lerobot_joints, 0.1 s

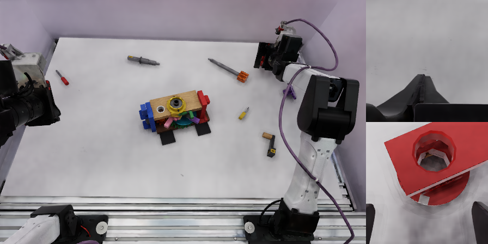R joints -7 138 101 7 -1 -1, 636 -377 43, 85 -9 -51, -10 -100 0, 77. L joints 3 60 60 -46 -2 -1, 278 325 216, 70 7 -71, 9 -100 0, 0. Camera -2 3 704, 46 -3 -89, 0 -100 3
{"right_j1.pos": -6.8, "right_j2.pos": 138.1, "right_j3.pos": 100.7, "right_j4.pos": 6.7, "right_j5.pos": -0.8, "right_j6.pos": -0.7, "right_grip.pos": 88, "left_j1.pos": 2.8, "left_j2.pos": 59.8, "left_j3.pos": 60.5, "left_j4.pos": -46.0, "left_j5.pos": -1.7, "left_j6.pos": -1.4, "left_grip.pos": 0}

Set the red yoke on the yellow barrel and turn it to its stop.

{"right_j1.pos": -7.0, "right_j2.pos": 138.2, "right_j3.pos": 100.5, "right_j4.pos": 7.8, "right_j5.pos": -0.3, "right_j6.pos": 0.0, "right_grip.pos": 89, "left_j1.pos": 2.8, "left_j2.pos": 59.8, "left_j3.pos": 60.5, "left_j4.pos": -46.0, "left_j5.pos": -1.7, "left_j6.pos": -1.4, "left_grip.pos": 0}
